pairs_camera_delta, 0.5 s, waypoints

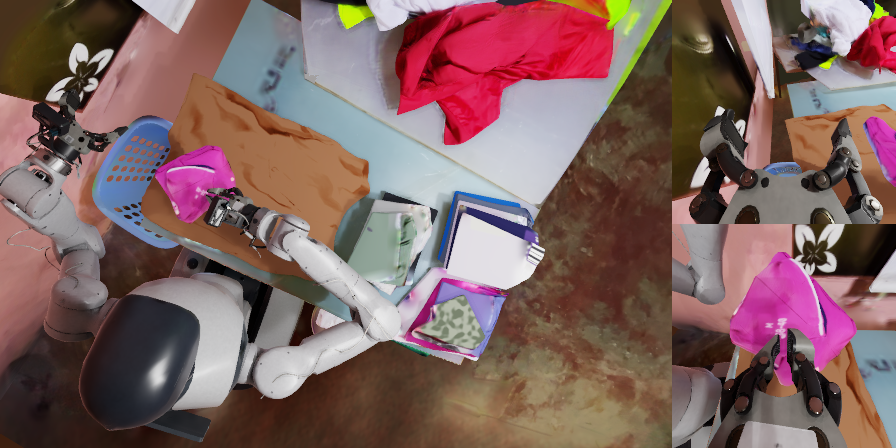R -325 -77 1134, -87 -45 22, 44 -89 -7, 9. L -533 -267 1007, 57 -80 19, 80 59 9, 121. Camera 1419, 2 11 -99

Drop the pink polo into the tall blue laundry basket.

R: position x=-186 y=-43 z=+57 rotation rx=+0.5 ry=+0.2 rz=-4.6 grip=-9
